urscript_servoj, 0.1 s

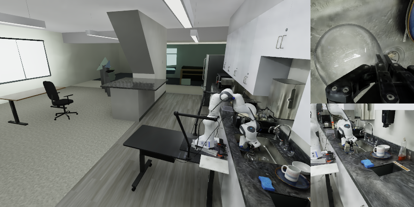R joints -25 7 12 -151 57 155 -55, 434 -58 129, 22 34 -91, 16 91 38, 8. Camera -16 -1718 1137, -34 88 -32, 93 36 0
servoj([-0.4293, 0.1161, 0.2148, -2.6273, 0.9977, 2.7059, -0.9582])
rq_move(233)

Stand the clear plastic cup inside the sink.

servoj([-0.4254, 0.1798, 0.2391, -2.6152, 1.0989, 2.7761, -1.0527])
rq_move(254)
